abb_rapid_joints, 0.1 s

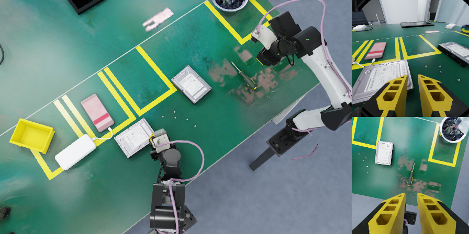R joints -3 75 90 -81 -5 -16, 271 -310 267, 40 6 -92, 24 -97 3, 21. L joints -40 93 13 59 -24 -11, 307 138 67, 91 -25 -32, -25 -97 4, 20. Camera -20 297 1413, 24 -18 -95, -60 -80 0
T_ROB_R: MoveAbsJ [-2.6,75.4,89.6,-80.9,-4.6,-15.7], vmax, fine, tool0;
T_ROB_R: g_MoveTo 21.1;
T_ROB_L: MoveAbsJ [-40.0,92.7,13.0,59.0,-23.7,-10.7], vmax, fine, tool0;
T_ROB_L: g_MoveTo 20.1;

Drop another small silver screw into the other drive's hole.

T_ROB_R: MoveAbsJ [6.1,74.9,84.9,-77.2,-1.9,-20.9], vmax, fine, tool0;
T_ROB_R: g_MoveTo 19.9;
T_ROB_L: MoveAbsJ [-36.6,76.7,17.4,29.3,-20.6,-9.2], vmax, fine, tool0;
T_ROB_L: g_MoveTo 20.4;
